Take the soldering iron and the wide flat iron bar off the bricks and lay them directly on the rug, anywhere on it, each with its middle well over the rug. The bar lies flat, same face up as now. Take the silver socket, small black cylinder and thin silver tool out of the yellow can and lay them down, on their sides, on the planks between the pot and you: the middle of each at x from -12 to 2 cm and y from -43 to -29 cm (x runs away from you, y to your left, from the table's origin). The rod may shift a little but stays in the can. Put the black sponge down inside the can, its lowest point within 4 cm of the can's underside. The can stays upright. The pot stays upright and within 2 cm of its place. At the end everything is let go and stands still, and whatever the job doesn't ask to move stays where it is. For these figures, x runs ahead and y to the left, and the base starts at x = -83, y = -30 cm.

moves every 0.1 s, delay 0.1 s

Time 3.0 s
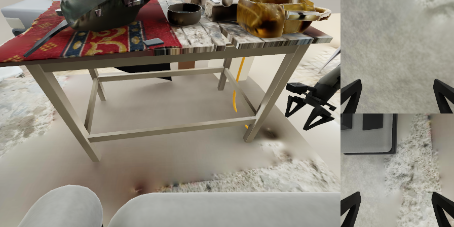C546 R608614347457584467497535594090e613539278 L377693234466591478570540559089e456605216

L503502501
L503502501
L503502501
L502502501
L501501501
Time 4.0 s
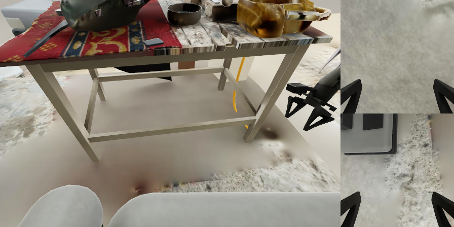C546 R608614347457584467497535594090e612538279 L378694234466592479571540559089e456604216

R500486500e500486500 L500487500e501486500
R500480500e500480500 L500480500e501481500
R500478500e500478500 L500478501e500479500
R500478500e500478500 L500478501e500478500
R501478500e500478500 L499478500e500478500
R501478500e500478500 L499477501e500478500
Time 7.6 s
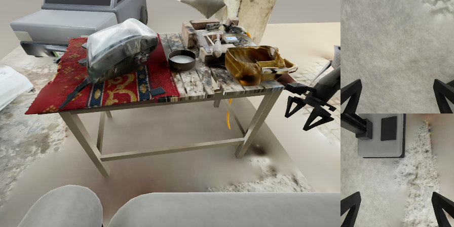C547 R609613346457584467497535594089e613537279 L379693233467592479571539559089e457604216

R501479499e500478499 L499478501e500478500
R501479499e500478500 L499477500e500478500
R501478500e500478499 L499477500e501478500
R500478500e500479499 L499478500e500478500
R500478500e500478499 L500478501e500479500
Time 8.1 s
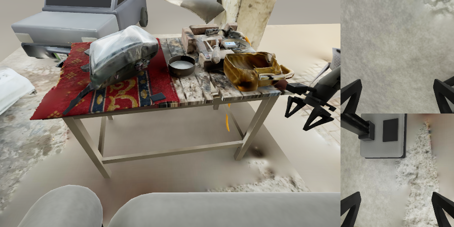C546 R609612347457584468497535594089e613537279 L379693235467592479571539559089e457604217

R501478499e500478499 L499478500e500479500
R501478499e500478499 L499478500e500478500
R501478499e500478499 L499477501e500478500
R501478500e500479500 L499477500e500478500
R501479500e500479500 L499478500e501478500
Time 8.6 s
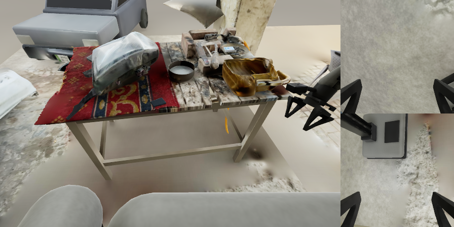C547 R603613344457584467496535594089e608538277 L374694230467592478570539559089e452605213

R501479499e500478500 L499478500e500478500
R500478499e500478499 L499478501e500478500
R500478499e500479499 L499477500e501478500
R501478499e500479499 L499477500e501478500
R501478500e500478500 L500478501e500478500
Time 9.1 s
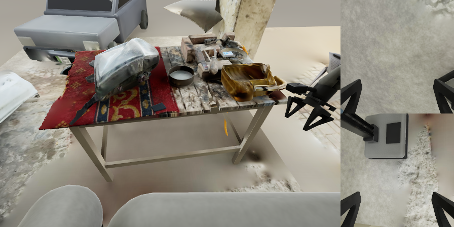C546 R608612346457584468497535594089e612537279 L378693234467592479571539559089e456604216

R501479499e500478500 L500478501e500478500
R501478500e500478500 L499477500e500478500
R501478500e500479499 L499477500e500479500
R501484500e500485499 L499484500e500485500
R500492499e500491499 L500491500e500492500
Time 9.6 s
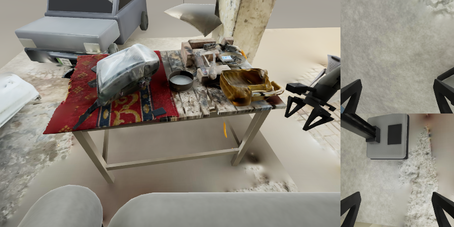C546 R607614344457584468498535594089e610539276 L375694233467592479571539558089e454606215

R501497499e500497499 L499496500e500496500
Re501498499 L499498501e500498501
Re501499499 L499498501e500498501
Re501499499 Le500498500
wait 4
B505499500
B510499500
B515498501
B518498501
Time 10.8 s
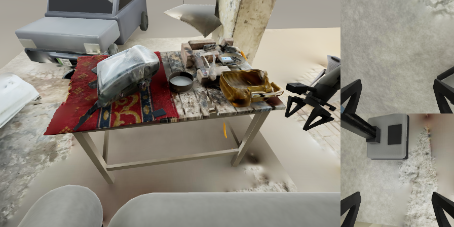C547 R606615346457584467496534594089e611540279 L377696232467592478570539559089e455607215

B519497501
B519497501
B519496501
B519496501
B519496501
